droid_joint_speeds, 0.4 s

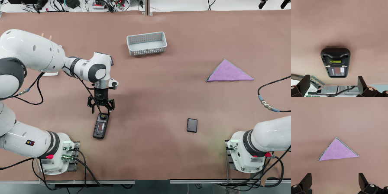R joints -1 1 0 -90 -1 86 3, 538 -532 454, -10 -3 -99, -3 -100 3, 88. L joints -18 15 -21 -142 -16 116 -18, 164 284 67, -70 12 -70, -17 -99 0, 88. Camera -98 28 1036, 35 0 -94, -1 -100 0

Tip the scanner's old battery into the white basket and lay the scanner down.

[0.00, 0.00, 0.00, 0.00, 0.00, 0.00, 0.00, 0.00, -0.04, 0.22, 0.02, -0.02, 0.03, 0.25, 0.00, 0.00]
